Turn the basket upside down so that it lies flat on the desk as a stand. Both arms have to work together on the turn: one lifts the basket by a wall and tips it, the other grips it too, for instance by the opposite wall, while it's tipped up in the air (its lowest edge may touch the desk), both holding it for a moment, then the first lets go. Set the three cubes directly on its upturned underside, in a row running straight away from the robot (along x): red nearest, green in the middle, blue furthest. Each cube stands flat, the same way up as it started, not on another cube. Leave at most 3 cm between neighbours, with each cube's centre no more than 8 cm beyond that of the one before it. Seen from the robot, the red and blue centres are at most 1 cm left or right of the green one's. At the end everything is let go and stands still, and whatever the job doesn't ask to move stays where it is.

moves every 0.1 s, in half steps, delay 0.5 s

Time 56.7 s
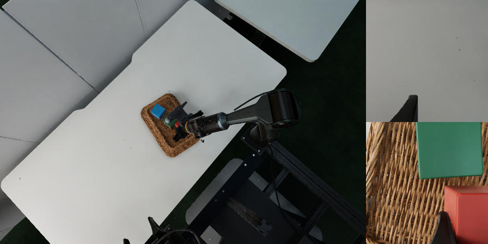C578 R501727292476594525567498574048 L464683196454557568577488563097

R492502491500494500490
R495498494
R495498494
R497498494
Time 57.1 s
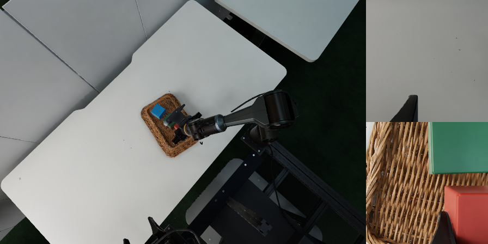C578 R500729291477594524566497575048 L464683196454557568577488563097

R499498496
R499500496
hold
hold
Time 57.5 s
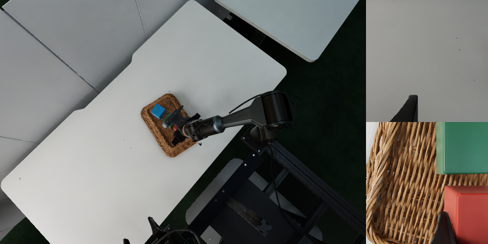C578 R499729290476594524565497576048 L464683196454557568577488563097

hold
hold
R501508499
R500516497
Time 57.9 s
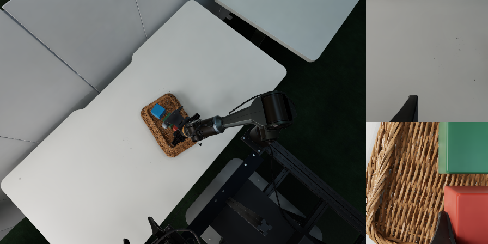C578 R499729290476594524564497577048 L464683196454557568577488563097

R501520499
R504522499
R507518502500500500527
R510514502501500499527
R511510503501502499522
R511510503501502499505
R514510503
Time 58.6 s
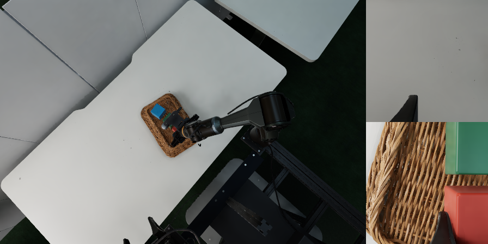C578 R497731289475594523563498578048 L464683196454557568577488563097

R513510502
R510506502
R507478502
R506454500
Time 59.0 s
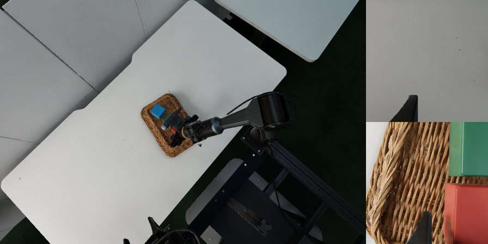C578 R497732289474594523563499578074 L464683196454557568577488563097

R508416500
R510384499
R511364500
R516356502499500501500
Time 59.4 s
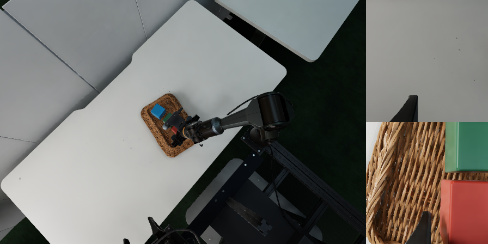C578 R498732289474594523563498577074 L464683196454557568577488563097

R524362508497500503524
R529368514496500504524
R532396522496500507512
R533420527496500507500
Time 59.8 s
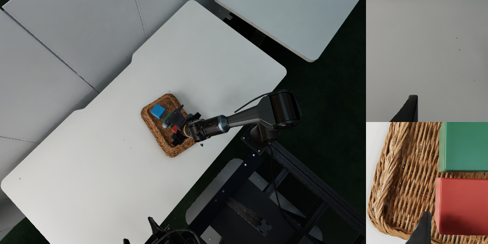C578 R499714289473593524563498577074 L464683196454557568577488563097

R522452521497500506500
R512472510
R506484503
R503488500
